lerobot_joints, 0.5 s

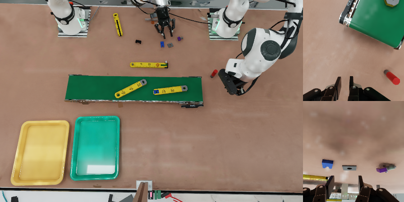R joints 148 63 -57 -115 -17 159 -74, 85 130 44, 73 29 -61, -37 93 -1, 48. L joints -31 2 20 -134 -2 136 56, 499 428 162, -1 0 -100, -91 -41 1, 20. Camera 865 19 1036, -32 1 -95, -1 100 1
{"right_j1.pos": 148.3, "right_j2.pos": 62.5, "right_j3.pos": -56.6, "right_j4.pos": -114.7, "right_j5.pos": -17.3, "right_j6.pos": 158.5, "right_j7.pos": -73.8, "right_grip.pos": 54, "left_j1.pos": -30.8, "left_j2.pos": 2.3, "left_j3.pos": 20.3, "left_j4.pos": -133.7, "left_j5.pos": -1.6, "left_j6.pos": 135.8, "left_j7.pos": 56.0, "left_grip.pos": 22}

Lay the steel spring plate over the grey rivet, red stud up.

{"right_j1.pos": 147.1, "right_j2.pos": 63.3, "right_j3.pos": -55.8, "right_j4.pos": -113.6, "right_j5.pos": -18.6, "right_j6.pos": 158.9, "right_j7.pos": -73.3, "right_grip.pos": 55, "left_j1.pos": -30.8, "left_j2.pos": 2.3, "left_j3.pos": 20.3, "left_j4.pos": -133.7, "left_j5.pos": -1.6, "left_j6.pos": 135.8, "left_j7.pos": 56.0, "left_grip.pos": 23}
